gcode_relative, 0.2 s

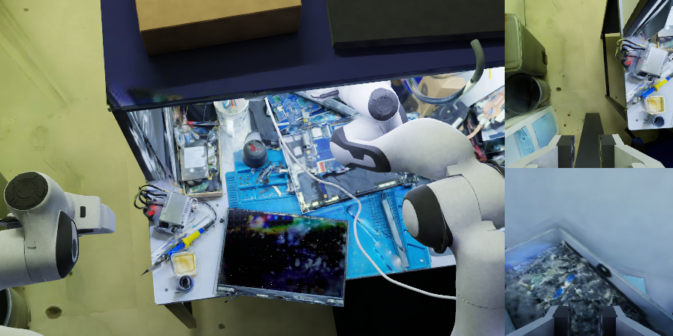R 751 -224 112, 65 18 -73, 25 -97 -2, 21. L 335 394 303, 0 3 -100, 0 -100 -3, 19. Camera 10 44 1548, 33 -2 -94, -7 -100 0

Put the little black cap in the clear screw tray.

T1 G91 G1 X-42.2 Y1.0 Z12.8 A-2.3 B2.3 C2.3 S23.0
T2 G91 G1 X0.0 Y0.0 Z0.0 A0.0 B0.0 C0.0 S20.1
